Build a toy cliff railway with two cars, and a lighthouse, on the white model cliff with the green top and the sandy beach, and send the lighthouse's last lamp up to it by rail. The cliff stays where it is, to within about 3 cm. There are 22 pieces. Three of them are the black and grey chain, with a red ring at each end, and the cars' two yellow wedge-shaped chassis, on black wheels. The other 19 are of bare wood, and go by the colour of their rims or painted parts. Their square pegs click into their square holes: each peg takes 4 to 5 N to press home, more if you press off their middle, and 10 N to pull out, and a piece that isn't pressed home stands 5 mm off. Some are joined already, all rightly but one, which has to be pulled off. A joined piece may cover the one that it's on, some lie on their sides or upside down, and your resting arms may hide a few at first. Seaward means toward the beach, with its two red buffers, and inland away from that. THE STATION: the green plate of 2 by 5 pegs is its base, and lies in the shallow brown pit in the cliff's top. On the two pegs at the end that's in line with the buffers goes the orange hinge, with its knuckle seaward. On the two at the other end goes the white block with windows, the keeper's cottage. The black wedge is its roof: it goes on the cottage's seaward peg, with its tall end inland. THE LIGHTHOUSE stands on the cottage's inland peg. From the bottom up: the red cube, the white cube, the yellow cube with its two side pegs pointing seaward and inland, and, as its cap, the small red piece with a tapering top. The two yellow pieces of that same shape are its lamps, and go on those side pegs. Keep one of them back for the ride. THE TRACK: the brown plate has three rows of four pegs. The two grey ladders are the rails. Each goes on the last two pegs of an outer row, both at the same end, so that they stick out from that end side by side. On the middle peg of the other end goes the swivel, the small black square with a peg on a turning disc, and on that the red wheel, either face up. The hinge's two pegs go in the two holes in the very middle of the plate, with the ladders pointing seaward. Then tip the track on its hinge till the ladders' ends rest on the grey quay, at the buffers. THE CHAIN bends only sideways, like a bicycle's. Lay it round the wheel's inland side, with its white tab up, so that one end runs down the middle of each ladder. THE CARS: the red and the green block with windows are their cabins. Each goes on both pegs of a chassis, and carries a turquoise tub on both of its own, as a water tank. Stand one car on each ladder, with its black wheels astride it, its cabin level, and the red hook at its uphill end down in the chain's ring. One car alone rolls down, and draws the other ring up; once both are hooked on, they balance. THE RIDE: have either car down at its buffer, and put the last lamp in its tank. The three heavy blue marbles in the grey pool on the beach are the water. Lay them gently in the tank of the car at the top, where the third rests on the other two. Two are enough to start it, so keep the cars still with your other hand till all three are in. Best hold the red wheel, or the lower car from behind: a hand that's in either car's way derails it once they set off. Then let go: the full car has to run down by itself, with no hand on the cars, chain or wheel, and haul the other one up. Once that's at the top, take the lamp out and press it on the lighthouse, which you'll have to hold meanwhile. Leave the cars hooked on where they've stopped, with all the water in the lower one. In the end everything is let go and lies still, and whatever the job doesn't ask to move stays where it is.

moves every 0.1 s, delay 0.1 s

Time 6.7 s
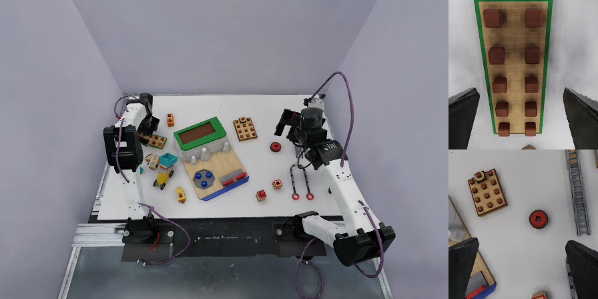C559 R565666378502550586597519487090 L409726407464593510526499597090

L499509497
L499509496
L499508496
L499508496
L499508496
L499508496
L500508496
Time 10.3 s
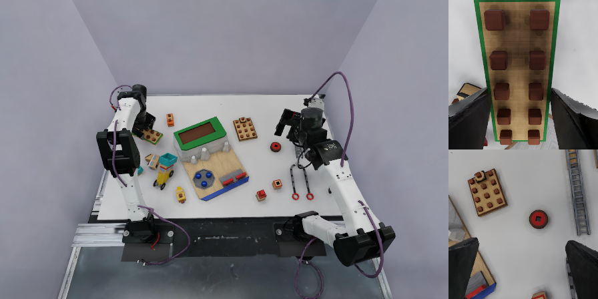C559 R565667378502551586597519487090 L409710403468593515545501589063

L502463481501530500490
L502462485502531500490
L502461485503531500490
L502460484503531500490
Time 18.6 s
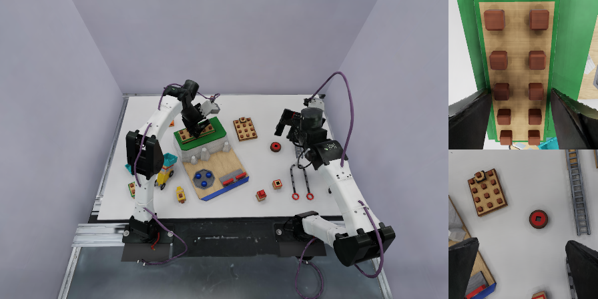C559 R565667378502551586597519487090 L471702400534593514543498410063

L500493501503498500490
L499493501503498500490
L499493501503498500490
L499493501503498500490
L499493501503498500490
L499493501503498500490
L499493501503498500490
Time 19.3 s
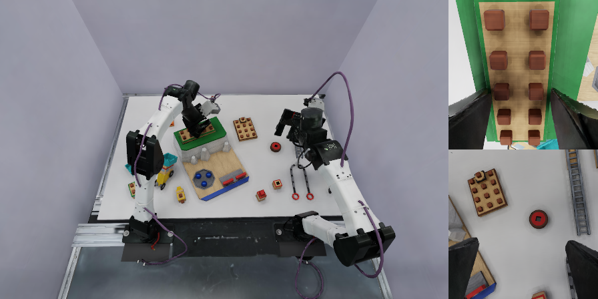C559 R565667378502551586597519487090 L471703400534593514544498410063

L498493501503498500490
L498494502503499500490
L497496502
L497498502
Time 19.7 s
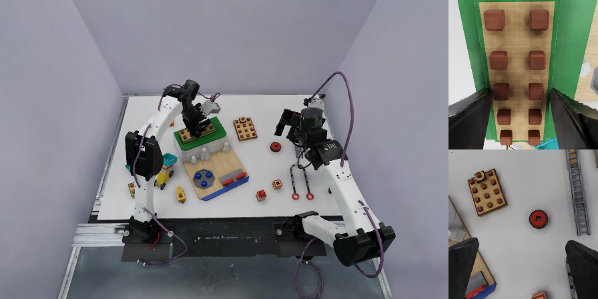C559 R565667378502551586597519487090 L472701400534592516545499411063

L497498502
L497497502
L497497502
L497497502
L497497502
L497497502
L497497502
L497497502
L497497502
L497497502
L497497502
L497496501
L497495501
L497495501
L497496501
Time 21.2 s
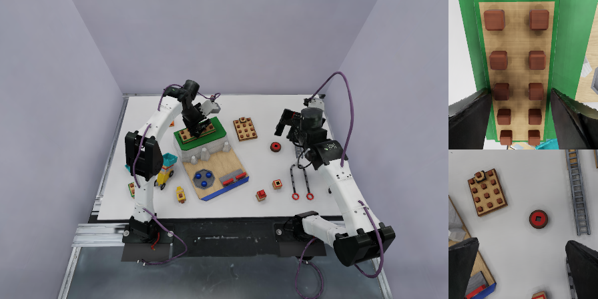C559 R565667378502551586597519487090 L472701400534592516545499411063

L498497501
L498497501
L498497501
L497497501
L498497501
L498497501
L498497501
L498497501
L498497501
L498497501
L498497501
L498497501
L499497501
L499497500
L499498500
L499498500
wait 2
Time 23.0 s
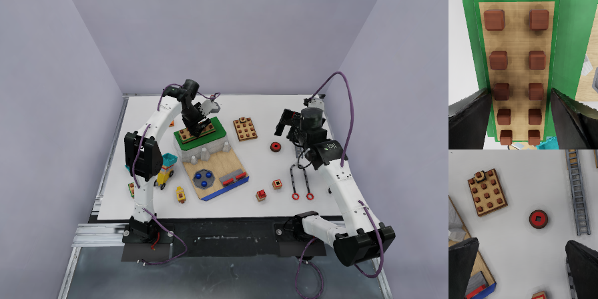C559 R565667378502551586597519487090 L471701400534592517545500411063

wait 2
L500501500
hold
L500504500
L500506500498500501490
L500510500
L500513500497500501490
L500513501497500501490
L500514501496500501490
L501516500496500501490
L501518500496500501490
L501519500495500502490
L500520501495500502490
L500521501495500502490
L500522501495500502490
L501523501494500502490
L500523501494500502490
L500523500494500502490
L500520500495500501490
L501518500495500501490
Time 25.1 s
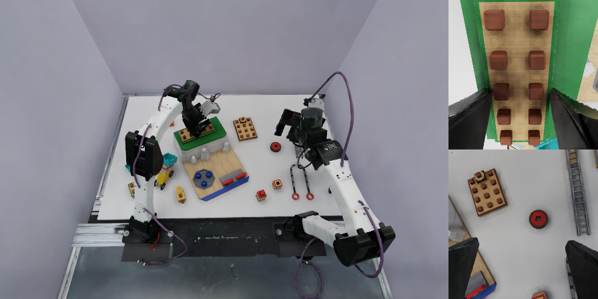C559 R565667378502551586597519487090 L471702400533593517545500411063

L501518500495500501490
L501518500496500501490
L501518500495500501490
L501518500495500501490
L501518500496500501490
L501518500496500501490
L501518500495500501490
L501518500495500501490
L501518500495500501490
L501518500496500501490
L501518500496500501490
L501517500496500501490
L501515500496500501490
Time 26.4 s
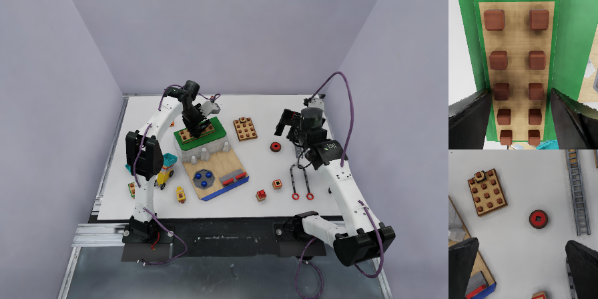C559 R565667378502551586597519487090 L471703400533593516545499411063

L501515500496500501490
L501515500496500501490
L500513500497500501490
L500512500497500501490
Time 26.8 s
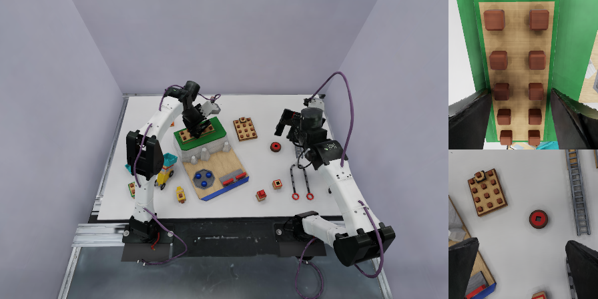C559 R565667378502551586597519487090 L471703400533593515545499411063

L500510500
L500510500
L500510500
L500510500
L500510500
L500510500
L500510500
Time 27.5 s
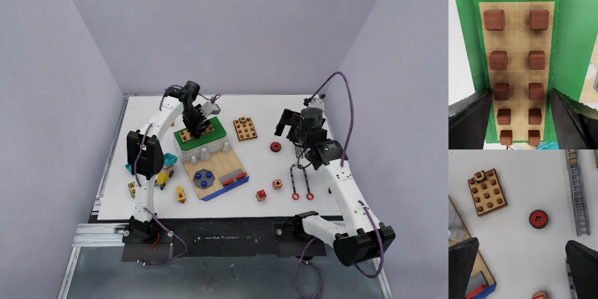C559 R565667378502551586597519487090 L471704400533593515545498411063

L500503500499500500490
L500497500501500500490
L500497500501500500526
L500497500501500500526
L500498500501500500522
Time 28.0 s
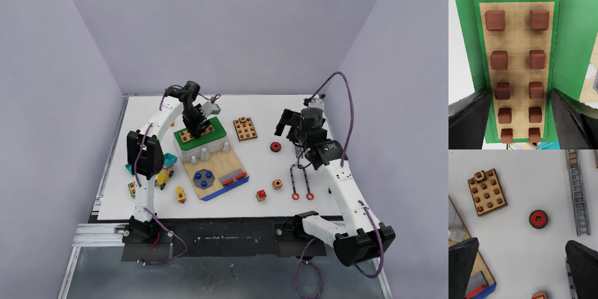C559 R565667378502551586597519487090 L471704400533593515545498411076

L499498501
L499498501
L499498501
L500498500
L500498500
L500498500
L500498501
hold
L500498501
hold
L500498500
L500498500
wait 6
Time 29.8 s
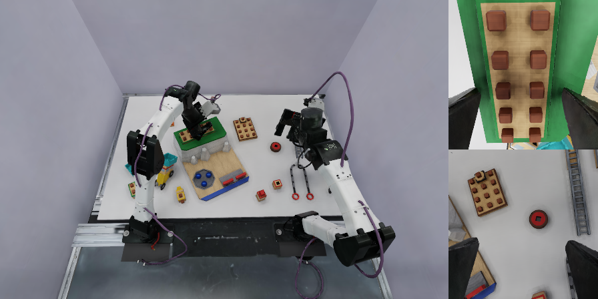C559 R565667378502551586597519487090 L471704401532593515545499411088

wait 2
L499498499
L500498499
L500498499
L500498499
L500498499
L500498499
L500498499
L500498499
L500498499
L499495499
L499493499
L498484499501500499500
L498475498502500499500
L497462498503500498500
L496453498505500498500
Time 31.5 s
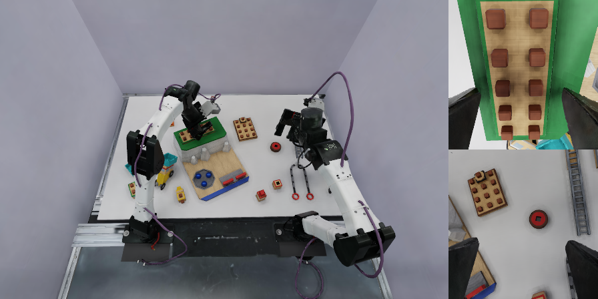C559 R565667378502551586597519487090 L471702400533593515545499411088

L493452496505498498500
L490457492503496499500
L482468488501491500489
L476476487499486501489
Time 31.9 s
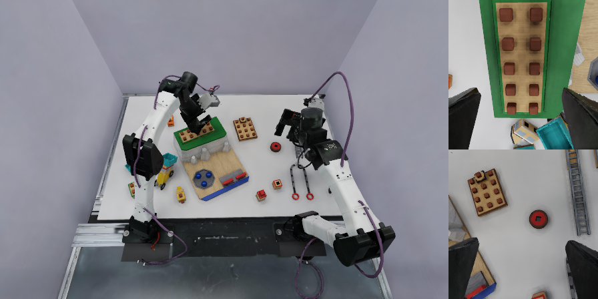C559 R565667378502551586597519487090 L471691400534592520545503411088

L468486485497479502492
L464493483496475503500
L462500482495472503500
L463501485496471503500
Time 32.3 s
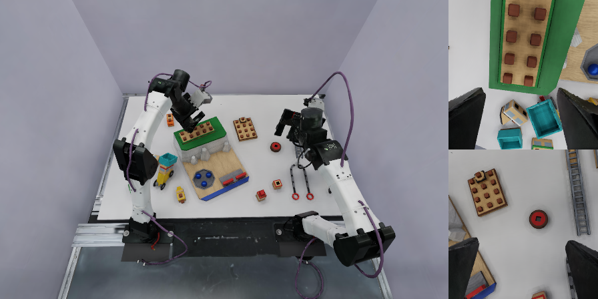C559 R565667378502551586597519487090 L463685395528593524560503420078

L463500488497471502500
L462500489498470502500
L461501488498470502500
L459502487498470502500
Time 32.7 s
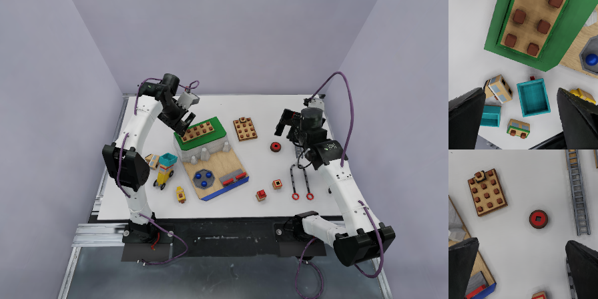C559 R565667378502551586597519487090 L452685389519595526578502438078

L459502486498470502500
L458502486498470501500
L458503485497471501500
L459503485497471501500
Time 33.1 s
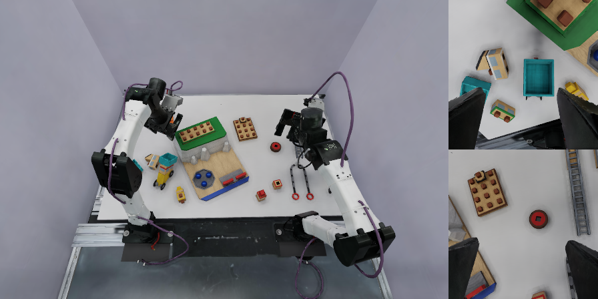C559 R565667378502551586597519487090 L439686383509596526592502461078

L459504484496471501500
L460504482496471500500
L459505481495471500500
L459505479495471500500
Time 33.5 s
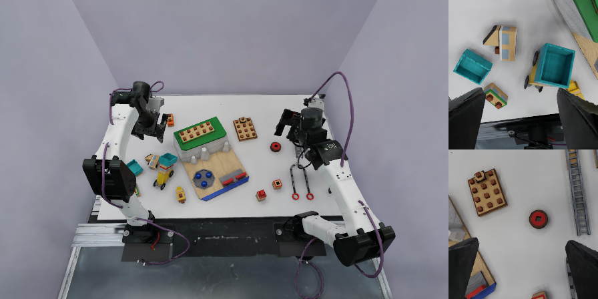C559 R565667378502551586597519487090 L428686378502597525599501488078

L460506478494472500500
L461508477493472499500
L464515478493472499500
L467521480493472498500
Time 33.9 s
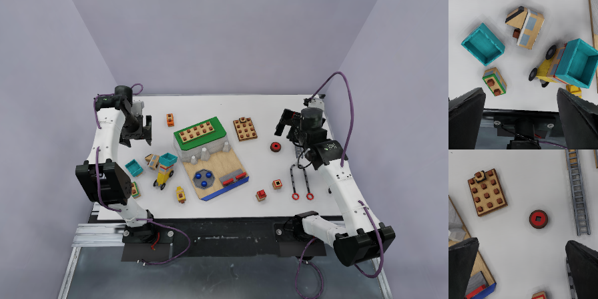C559 R565667378502551586597519487090 L415687373497597522599500515078

L473531483493472498500
L476535490495472498500
L483527497498480500500
L485525500500481500500
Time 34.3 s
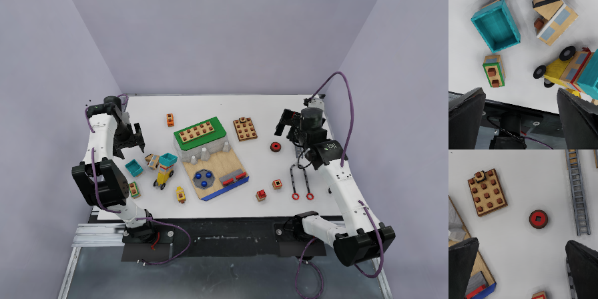C559 R565667378502551586597519487090 L408695366495599513593500537078

L486523503500483501500
L486525501500483500500
L486520501500486500500
L488518502499487500500
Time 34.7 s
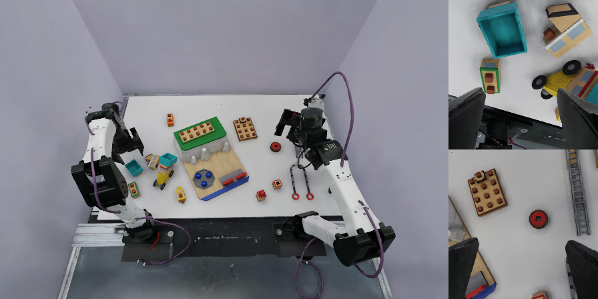C559 R565667378502551586597519487090 L405703365494599511585499553078

L489516502499489500500
L490516501499490500500
L491517499498491500500
L491517499497491500500
